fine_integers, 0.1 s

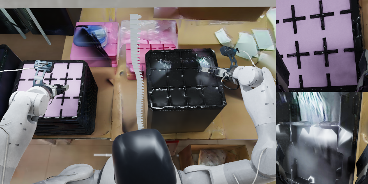R 512 -360 335, 56 37 -74, 6 -91 -42, 114. L 403 378 410, 67 3 -74, -7 -99 -11, 109. Camera -5 -4 1216, 42 1 -91, 0 -100 -1
51188,-36039,33486,-25870,1007,-8148,11379,40288,37770,40961,-28591,1629,-10980,10871

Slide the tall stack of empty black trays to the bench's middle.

50886,-33984,33973,-25578,621,-8045,10767,40279,37766,40951,-28591,1631,-10974,10757
